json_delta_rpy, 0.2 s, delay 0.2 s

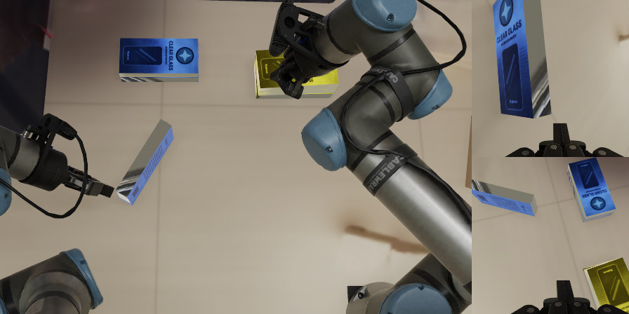R 422 -136 308, 8 37 -93, 97 -23 0, 0. L 247 188 138, -14 -69 -71, -44 -60 66, 0. Camera 1 -1 1236, 28 -6 -96, -1 -100 6

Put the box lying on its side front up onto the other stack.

{"left": {"position": {"x": -0.1, "y": -0.5, "z": -0.3}, "rotation": {"roll": -0.3, "pitch": 0.0, "yaw": -0.4}}}
